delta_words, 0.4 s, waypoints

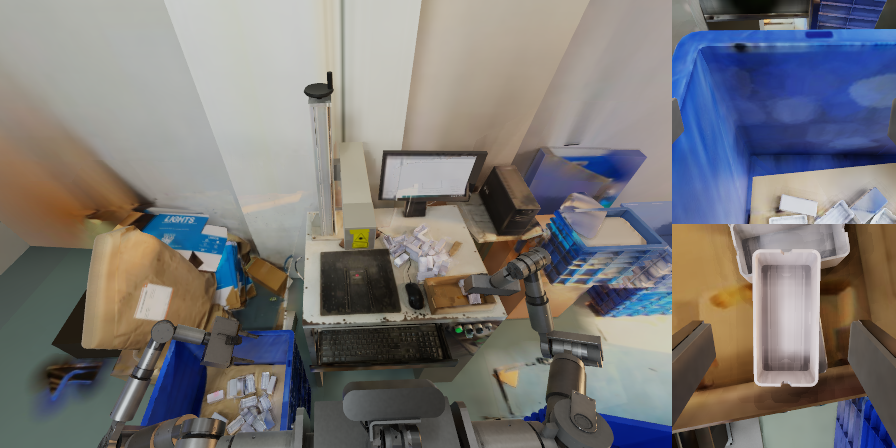R 511 999 583, 3 95 31, 99 0 -11, 51. L -326 1061 407, 81 58 1, 1 0 -100, 80. Camera 1084, -2 72 69, 100 3 0

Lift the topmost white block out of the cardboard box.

R right 4 down 36 away 10 tipaway 0 close 1 L right 0 open 1
